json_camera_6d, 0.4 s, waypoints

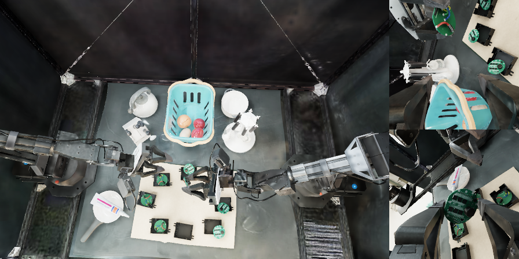R -23 170 738, -97 6 25, 19 -49 85, 40. L -94 112 756, 88 22 42, -46 59 67, 57. Camera 959, 1 -34 -94
{"right": {"position": [-0.023, 0.170, 0.738], "rotation": [-0.171, -0.867, -0.467, 0.190, -0.494, 0.848], "gripper": 0.040}, "left": {"position": [-0.094, 0.112, 0.756], "rotation": [0.099, 0.780, -0.618, -0.461, 0.586, 0.666], "gripper": 0.057}}

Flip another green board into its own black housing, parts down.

{"right": {"position": [-0.023, 0.162, 0.737], "rotation": [0.026, -0.775, -0.632, 0.168, -0.620, 0.767], "gripper": 0.029}, "left": {"position": [-0.086, 0.132, 0.750], "rotation": [0.020, 0.747, -0.664, -0.243, 0.648, 0.722], "gripper": 0.057}}
